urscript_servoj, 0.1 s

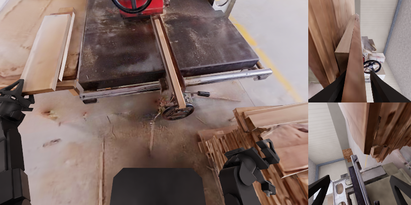R joints 32 5 4 -109 -112 11 -55, 327 -332 -16, 59 -75 -30, -7 33 -94, 100. L joints 1 -25 30 70 111 -7 -37, 544 529 53, 100 -3 2, -2 0 100, 38. Torso joints 52. Base. Camera 218 25 481, 50 0 -87, 0 -100 0
servoj([0.5649, 0.0869, 0.0716, -1.9022, -1.9548, 0.1903, -0.9538]) # right
rq_move(1) # right
servoj([0.0109, -0.4312, 0.5291, 1.2227, 1.9444, -0.1174, -0.6425]) # left
rq_move(158) # left
set_torso([0.052])
set_base([0.000, 0.000, 0.0000])

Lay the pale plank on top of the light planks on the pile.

servoj([0.5649, 0.0869, 0.0703, -1.9022, -1.9548, 0.1899, -0.9564]) # right
servoj([-0.0066, -0.4312, 0.5289, 1.2310, 1.9443, -0.1121, -0.6426]) # left
set_base([0.000, 0.000, 0.0001])
